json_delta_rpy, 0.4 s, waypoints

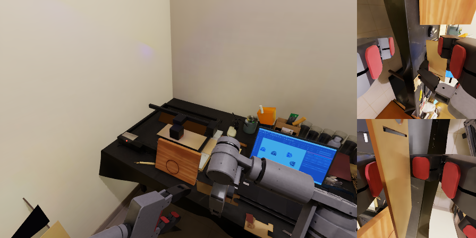R 556 -179 45, 18 -10 -98, -88 43 -21, 2. L 530 -2 101, 61 -55 -57, 43 -38 82, 106. Base. Camera 130 1 802, 83 0 -56, 0 -100 -1

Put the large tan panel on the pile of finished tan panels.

{"right": {"position": {"x": 0.6, "y": -3.4, "z": 6.1}, "rotation": {"roll": 0.8, "pitch": 1.4, "yaw": -0.5}, "grip": 0.00}, "left": {"position": {"x": -0.9, "y": 2.3, "z": 0.0}, "rotation": {"roll": 0.1, "pitch": 0.0, "yaw": -0.2}}}
